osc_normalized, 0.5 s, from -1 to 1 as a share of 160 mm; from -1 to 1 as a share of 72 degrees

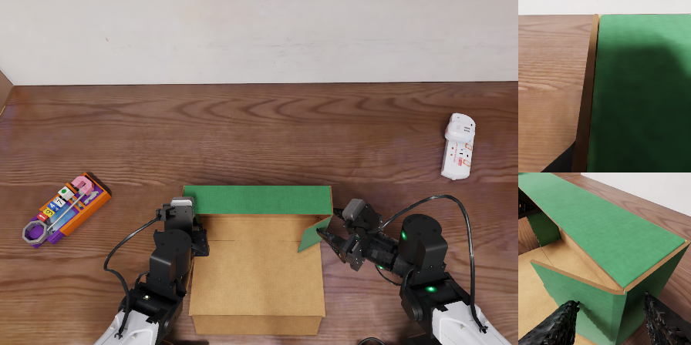R 253 -96 142, 60 72 -34, 78 -62 6, 48. L 290 197 106, 91 -1 -42, -1 -100 1, 9. Camera -13 41 818, 50 1 -87, 0 -100 -1

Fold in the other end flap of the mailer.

[0.072, 0.063, 0.002, -0.001, -0.003, -0.358, -0.03, -0.003, 0.003, -0.003, 0.005, 0.001, -0.001, 1.00]
